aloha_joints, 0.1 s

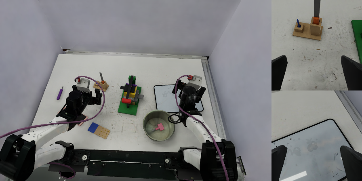R joints 5 67 29 21 25 9, 363 -333 161, 91 -32 -25, -34 -94 -2, 91. L joints -20 64 23 21 -9 -5, 333 208 136, 93 -18 -31, -17 -98 3, 91. Camera -152 -48 935, 54 1 -84, 3 -100 1
[-0.352, 1.113, 0.398, 0.373, -0.152, -0.091, 1.00, 0.091, 1.172, 0.515, 0.369, 0.430, 0.148, 1.00]

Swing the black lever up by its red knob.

[-0.544, 1.097, 0.615, -0.047, -0.369, -0.222, 1.00, 0.143, 1.037, 0.700, -0.167, 0.401, 0.324, 1.00]
